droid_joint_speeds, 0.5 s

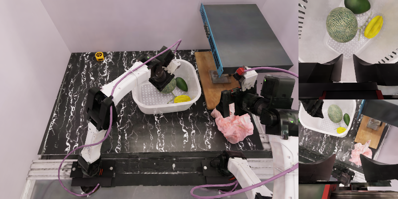R joints -4 46 69 -65 -21 -16, 199 -268 280, 71 29 -64, 36 -93 -2, 86. L joints -43 124 119 -60 -3 7, 374 -12 145, 35 -26 -90, -72 -69 -9, 34. Camera -116 24 852, 50 2 -86, 0 -100 -2

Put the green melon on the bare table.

[0.00, 0.00, 0.00, 0.00, 0.00, 0.00, 0.00, -0.16, 0.13, -0.26, 0.41, -0.05, -0.01, 0.62]
